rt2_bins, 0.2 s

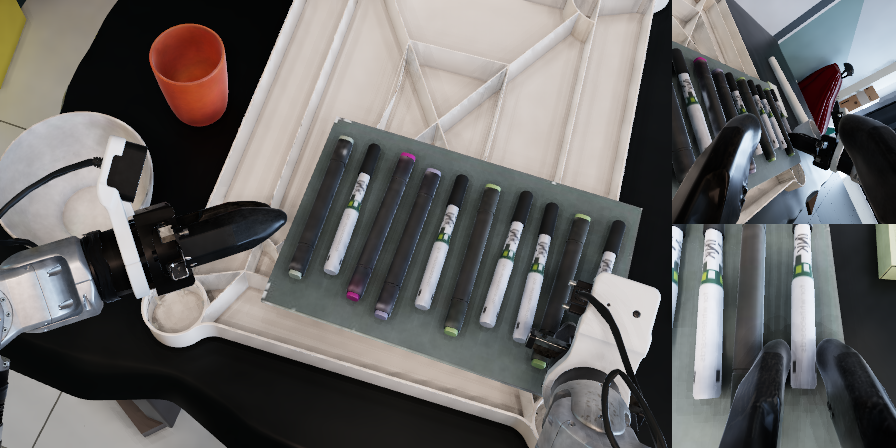R 383 -103 58, 69 12 -72, 17 -98 0, 13. L 290 156 168, 81 -58 -8, -28 -49 82, 43. Camera 92 -40 733, 36 23 -90, 54 -84 0

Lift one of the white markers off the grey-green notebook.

0 128 128 137 129 125 130 255 128 128 128 128 128 128 103
